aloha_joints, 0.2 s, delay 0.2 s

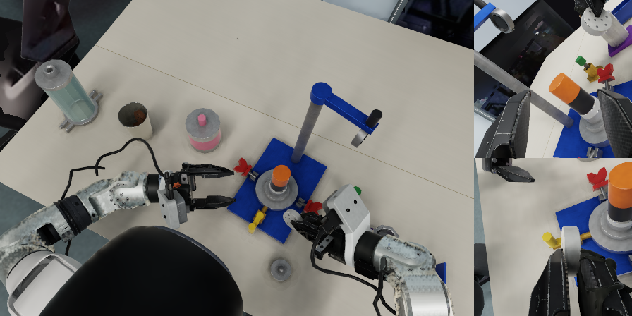R joints -49 -61 24 -13 58 53 51, 259 -56 134, 4 84 -54, 92 -24 -30, 10. L joints -7 53 -16 -8 1 -42 -13, 250 76 131, 52 -85 5, -56 -38 -74, 49. Camera 92 -37 697, 34 21 -92, 52 -85 0
[-0.118, 0.933, -0.285, -0.137, 0.016, -0.741, -0.229, 0.58, -0.856, -1.058, 0.414, -0.222, 1.005, 0.928, 0.890, 0.12]

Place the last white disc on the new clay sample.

[-0.172, 0.909, -0.314, -0.114, 0.098, -0.809, -0.248, 0.59, -0.796, -0.932, 0.387, -0.174, 1.080, 0.874, 0.855, 0.03]
